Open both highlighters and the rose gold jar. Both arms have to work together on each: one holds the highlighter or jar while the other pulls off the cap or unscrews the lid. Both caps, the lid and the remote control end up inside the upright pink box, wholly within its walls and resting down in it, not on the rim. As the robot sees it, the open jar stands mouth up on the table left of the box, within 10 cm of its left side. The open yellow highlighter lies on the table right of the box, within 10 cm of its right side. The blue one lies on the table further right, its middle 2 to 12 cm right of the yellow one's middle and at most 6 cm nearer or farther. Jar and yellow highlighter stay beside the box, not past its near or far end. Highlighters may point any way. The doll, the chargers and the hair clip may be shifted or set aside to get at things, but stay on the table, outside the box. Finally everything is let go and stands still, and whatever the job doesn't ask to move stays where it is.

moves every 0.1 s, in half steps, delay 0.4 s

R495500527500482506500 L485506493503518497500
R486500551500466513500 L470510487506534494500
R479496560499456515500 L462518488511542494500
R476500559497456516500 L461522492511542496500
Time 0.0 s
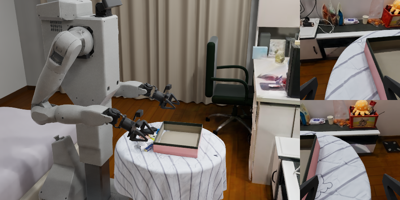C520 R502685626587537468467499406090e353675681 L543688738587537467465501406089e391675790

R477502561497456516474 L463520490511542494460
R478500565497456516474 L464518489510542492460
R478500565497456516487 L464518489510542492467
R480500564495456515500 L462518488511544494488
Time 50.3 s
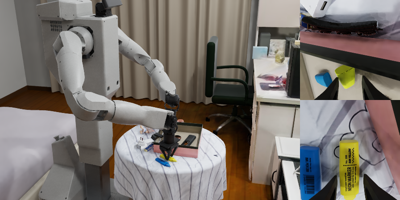C520 R525714636501600508563493577037e431630582 L525709684487589456522546586031e503647813

R483424440 L535428587
R484436442e462472475 L533444588e485454571
R487452456e469482483 L525458565e485466554
R488462472 L513468549
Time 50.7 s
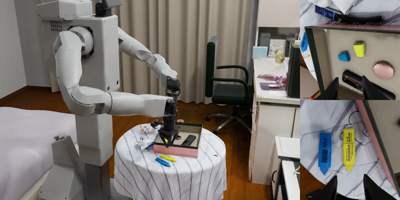C520 R525696629503600508564492577037e428624578 L529688690488588453522548585031e505640819

R489484487 L500486525
R494494496 L499492509
hold
hold
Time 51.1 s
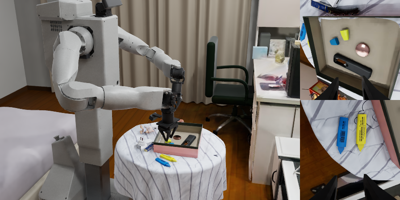C520 R523685620504600507564492576037e422618574 L535680705489589455521546586031e504632830

hold
hold
hold
hold
hold
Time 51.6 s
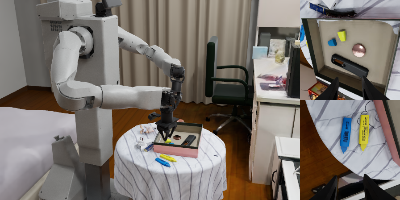C520 R522685620503600507564492576037e421618573 L535680705489589455521546586031e503631832

hold
hold
hold
hold
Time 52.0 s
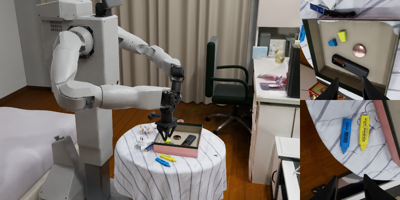C520 R522685620503600507564492576037e421618573 L535680705489589455521546586031e503631832

hold
hold
hold
hold
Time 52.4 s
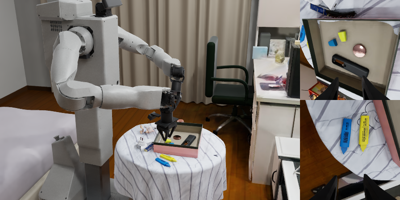C520 R522685620503600507564492576037e421618573 L535679705489589455521546586031e503631832

hold
hold
hold
hold
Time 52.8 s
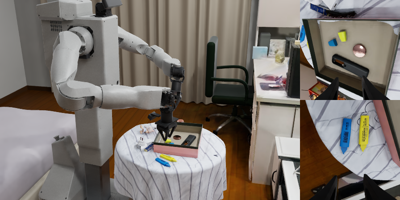C520 R522684620503600507564492576037e421618573 L535679705489589455521546586031e503631832

done
